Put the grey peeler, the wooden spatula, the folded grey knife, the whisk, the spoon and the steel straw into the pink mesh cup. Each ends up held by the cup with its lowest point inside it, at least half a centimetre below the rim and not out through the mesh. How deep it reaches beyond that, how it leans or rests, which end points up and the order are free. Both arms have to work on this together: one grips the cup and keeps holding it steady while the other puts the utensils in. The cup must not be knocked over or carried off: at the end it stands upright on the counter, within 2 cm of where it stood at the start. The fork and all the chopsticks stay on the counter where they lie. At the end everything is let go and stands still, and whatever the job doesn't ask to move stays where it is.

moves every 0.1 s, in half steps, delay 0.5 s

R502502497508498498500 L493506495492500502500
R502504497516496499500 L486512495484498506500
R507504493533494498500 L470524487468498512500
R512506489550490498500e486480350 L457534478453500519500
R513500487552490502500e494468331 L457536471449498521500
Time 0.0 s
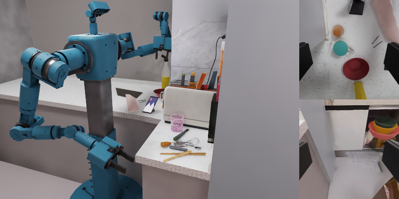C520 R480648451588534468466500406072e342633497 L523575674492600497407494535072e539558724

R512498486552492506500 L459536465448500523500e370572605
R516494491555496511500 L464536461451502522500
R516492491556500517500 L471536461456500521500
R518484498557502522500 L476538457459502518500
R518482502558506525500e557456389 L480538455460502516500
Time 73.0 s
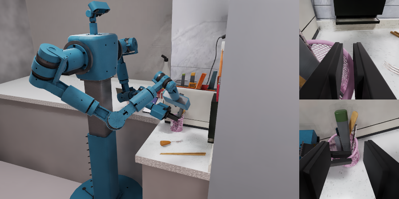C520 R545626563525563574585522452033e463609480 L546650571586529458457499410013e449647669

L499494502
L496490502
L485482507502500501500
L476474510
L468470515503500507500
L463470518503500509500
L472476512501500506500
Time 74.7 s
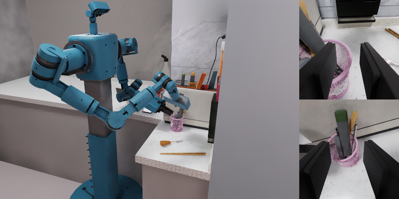C520 R545626563525563574585522452033e463609480 L536642575584536460457500410023e447647669

hold
hold
hold
hold
hold
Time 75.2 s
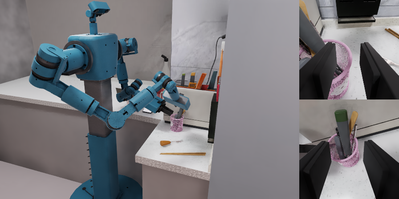C520 R545626563525563574585522452033e463609480 L536642575584536460457500410023e447647669

hold
hold
hold
hold
hold
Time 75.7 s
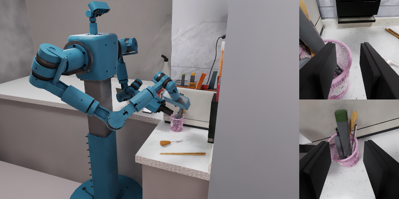C520 R545626563525563574585522452033e463609480 L536642575584536460457500410023e447647669

done
